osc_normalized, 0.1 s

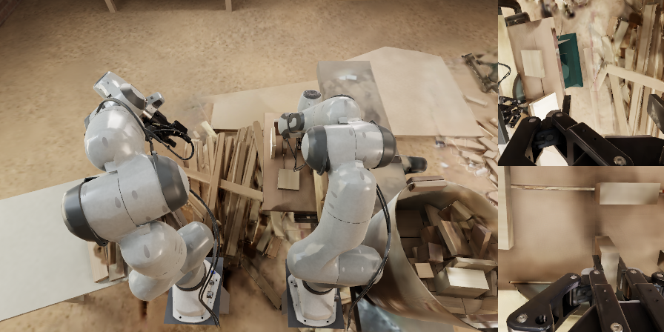R 600 -216 56, 0 0 -100, 100 1 0, 16. L 440 281 298, -8 -52 -85, 14 84 -53, 80. Camera -153 -11 1127, 51 3 -86, 3 -100 -2

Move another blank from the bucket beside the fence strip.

[0.000, -0.001, -0.011, 0.000, 0.000, 0.000, 1.00, 0.000, 0.000, 0.000, 0.000, 0.000, 0.000, -0.83]
